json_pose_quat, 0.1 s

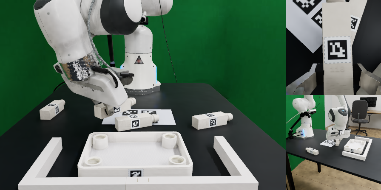R 402 -117 71, -27 33 -91, 76 65 1, 30. Camera 1016 -68 279, -96 8 -28, 8 100 1
{"arm": {"position": [0.402, -0.117, 0.071], "rotation": [0.194, -0.409, -0.886, -0.096], "gripper": 0.030}}

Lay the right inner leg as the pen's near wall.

{"arm": {"position": [0.329, -0.096, 0.088], "rotation": [0.168, -0.579, -0.788, -0.124], "gripper": 0.000}}
